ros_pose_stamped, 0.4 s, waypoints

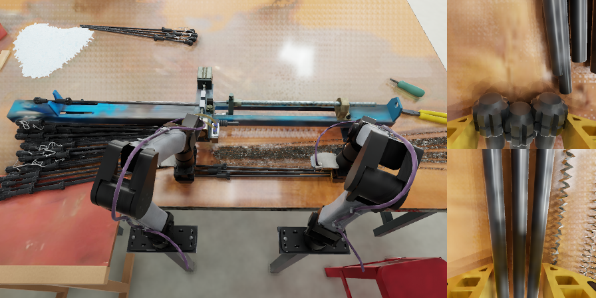R 219 -328 13, 0 8 -100, 100 1 0, 30. L 225 173 17, 6 6 -100, 100 1 6, 57. Camera -173 40 854, 50 1 -87, 1 -100 0
right_pose: {position: {x: 0.2190, y: -0.3275, z: 0.0125}, orientation: {x: -0.703, y: -0.710, z: -0.028, w: 0.028}}
right_gripper: {position: 0.0300}
left_pose: {position: {x: 0.2255, y: 0.1730, z: 0.0167}, orientation: {x: 0.704, y: 0.709, z: 0.045, w: 0.000}}
left_gripper: {position: 0.0567}

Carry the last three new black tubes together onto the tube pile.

right_pose: {position: {x: 0.2171, y: -0.3302, z: 0.0065}, orientation: {x: -0.706, y: -0.707, z: -0.022, w: 0.028}}
right_gripper: {position: 0.0235}
left_pose: {position: {x: 0.2170, y: 0.1745, z: 0.0067}, orientation: {x: 0.704, y: 0.710, z: 0.030, w: -0.015}}
left_gripper: {position: 0.0518}
